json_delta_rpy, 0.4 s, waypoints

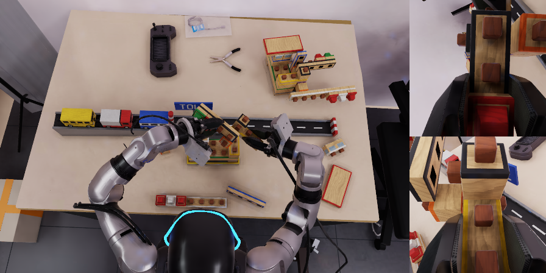R 341 -110 214, 40 87 -30, 79 -49 -36, 31. L 346 -23 259, 42 -81 -41, -23 34 -91, 31. Camera 49 -6 985, 34 2 -94, 6 -100 0

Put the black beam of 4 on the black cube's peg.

{"right": {"position": {"x": 0.0, "y": 0.1, "z": 0.0}, "grip": 0.00}, "left": {"position": {"x": -1.7, "y": -4.8, "z": 5.3}, "rotation": {"roll": -0.3, "pitch": -0.8, "yaw": -0.5}, "grip": 0.00}}
